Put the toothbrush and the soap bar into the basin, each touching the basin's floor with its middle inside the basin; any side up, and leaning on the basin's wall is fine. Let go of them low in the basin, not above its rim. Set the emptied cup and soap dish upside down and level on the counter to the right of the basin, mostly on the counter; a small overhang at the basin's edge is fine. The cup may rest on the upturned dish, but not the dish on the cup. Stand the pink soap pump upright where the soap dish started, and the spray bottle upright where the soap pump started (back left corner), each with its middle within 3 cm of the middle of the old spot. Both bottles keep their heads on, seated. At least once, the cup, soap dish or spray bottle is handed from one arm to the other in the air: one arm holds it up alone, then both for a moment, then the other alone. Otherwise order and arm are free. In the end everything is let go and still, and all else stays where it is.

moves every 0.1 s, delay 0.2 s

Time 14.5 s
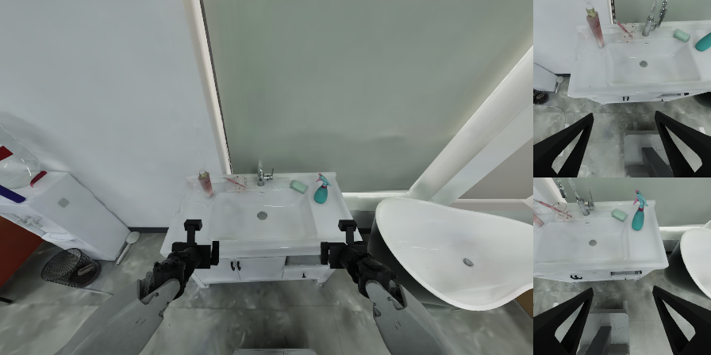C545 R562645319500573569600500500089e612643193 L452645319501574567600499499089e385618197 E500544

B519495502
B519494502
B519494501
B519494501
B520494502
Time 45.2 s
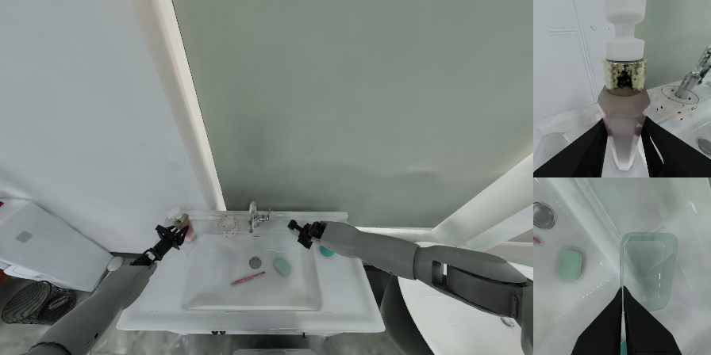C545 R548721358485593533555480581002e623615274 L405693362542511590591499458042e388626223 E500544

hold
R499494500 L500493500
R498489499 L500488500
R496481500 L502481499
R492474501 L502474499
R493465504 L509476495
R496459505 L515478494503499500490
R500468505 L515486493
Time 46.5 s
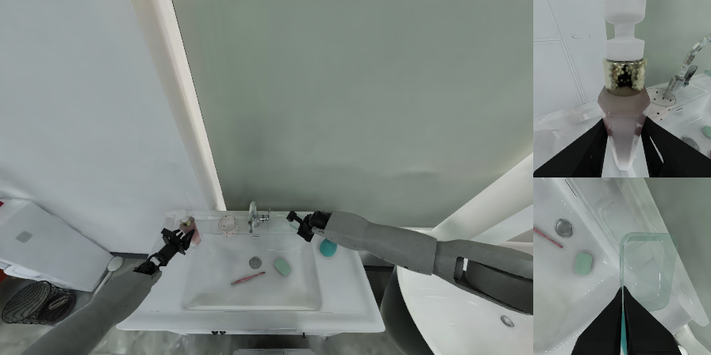C545 R545699356485594532555481581002e630607275 L417688354541514590591499459042e382621215 E500544

R505468505506495501499 L524490488
R507465502506494501499 L533489483502500499490
R506474504504497501499 L525491488
R506477505506495501499 L522492488
R505476503507492502499 L523490488502499500490
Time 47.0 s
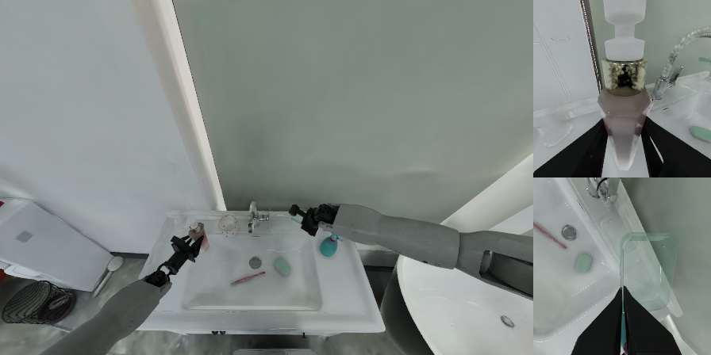C545 R547685358482591537550476583002e637598275 L429688346540513590591499459042e382621209 E500544

R508472501508491502499 L533488484
R510479505506495501499 L526491487e506505488
R509481506506495501499 L524493489502500499490e508507488
R506481503508493501499 L526492489502498499490
R507479501508491502499 L538490485502500498490
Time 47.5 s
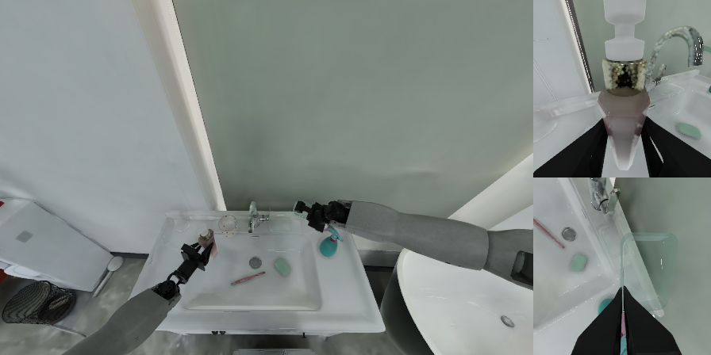C545 R550675359475586544540468586002e644591273 L440688338540514591592500460042e383622204 E500544

R508485502505495501499e511497487 L528490490503501498490
R510485504506495500499e510500486 L525491493
R508486501508493501499 L528490494
R509489495506491501499 L535488492502499499490
R509491498504495500499 L529489494
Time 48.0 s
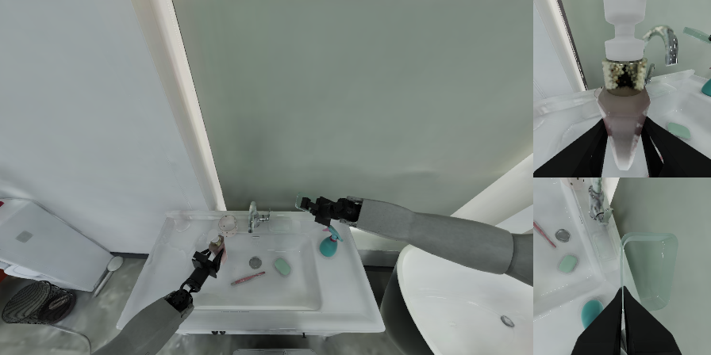C545 R552666362469580551531458585002e649589269 L452689332539514591592500461042e387625200 E500544

R509487503506495500499e508498489 L529490494502501498490
R507483504509493499499e509498487 L531491496
R507485499509492499499 L536489496503499498490e522516493
R508496495504495499499 L529488499503500497490e519513494
R509494497505495498499 L531488499502500497490
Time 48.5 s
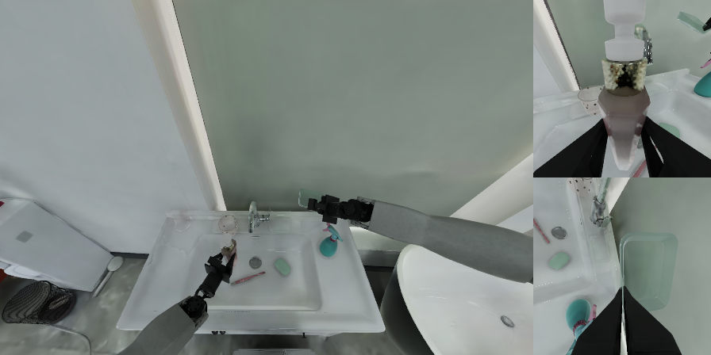C545 R555660362462574556520448583002e653586263 L465689328537515592593501462042e391629198 E500544

R508489500508494497499 L532491500
R508485501509493497499 L536489501
R508489501506496497499e505499490 L529486503503501498490
R508491501506496497499e505500490 L529486504503501498490
R507493498507494496499 L531488506503500499490
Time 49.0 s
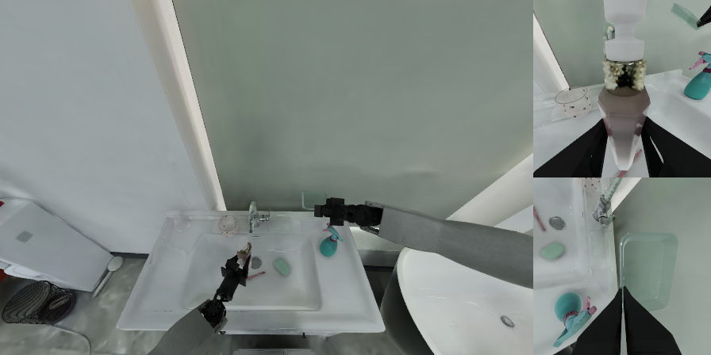C545 R559657360459569559507437578002e657583258 L483689325537515591593500462042e402637196 E500544

R508496494507493495499 L536489506503499499490e529516501
R507494498505496497499 L529488505503500498490e523512500
R508491501506497496499 L530490502502500498490
R508489502509495495499 L531492503
R507488500510494495499e505498489 L535490506
